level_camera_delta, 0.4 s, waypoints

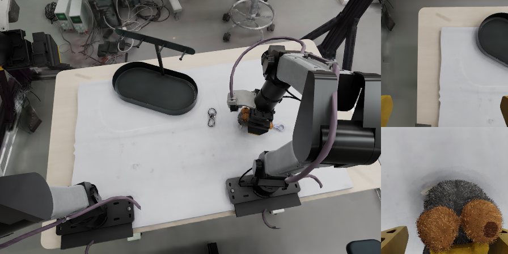R 192 656 356, -14 99 -4, 17 7 98, 65. L -338 386 346, -9 88 47, 98 1 17, 94. Camera 696, 0 89 45, 100 0 0

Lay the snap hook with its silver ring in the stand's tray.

R491444513510522503501 L500500500
